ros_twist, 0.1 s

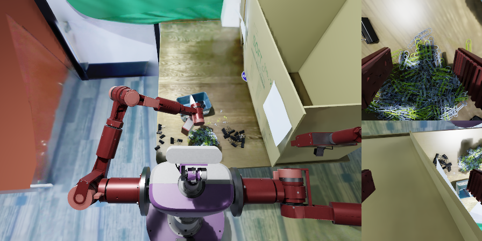R 186 -472 443, 31 5 -95, -2 100 5, 92. L 449 -22 74, 12 5 -99, 85 -53 8, 57. Camera -181 38 1262, 50 0 -87, 0 -100 0

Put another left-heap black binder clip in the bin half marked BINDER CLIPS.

right_twist: {linear: {x: 0.000, y: 0.000, z: 0.000}, angular: {x: 0.00, y: 0.00, z: 0.00}}
right_gripper: {position: 0.092}
left_twist: {linear: {x: -0.111, y: 0.211, z: -0.042}, angular: {x: 0.10, y: 0.10, z: 1.09}}
left_gripper: {position: 0.057}
